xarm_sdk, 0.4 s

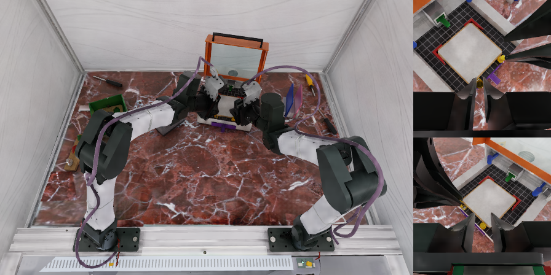R 427 -112 139, 80 52 -30, 55 -83 2, 27. L 439 -42 118, 46 -72 -51, -84 -54 1, 9. Camera -120 2 857, 51 -1 -86, 0 -100 1
right.set_servo_cartesian([427.3, -112.1, 139.0, 176.4, -72.6, 37.1])
right.set_gripper_position(263)
left.set_servo_cartesian([438.8, -42.1, 118.1, 178.5, -59.0, -56.0])
left.set_gripper_position(89)

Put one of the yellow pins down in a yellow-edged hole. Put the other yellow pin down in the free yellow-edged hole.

right.set_servo_cartesian([427.4, -112.1, 139.1, 176.4, -72.6, 37.1])
right.set_gripper_position(266)
left.set_servo_cartesian([443.6, -44.4, 116.6, 180.5, -59.1, -57.2])
left.set_gripper_position(0)
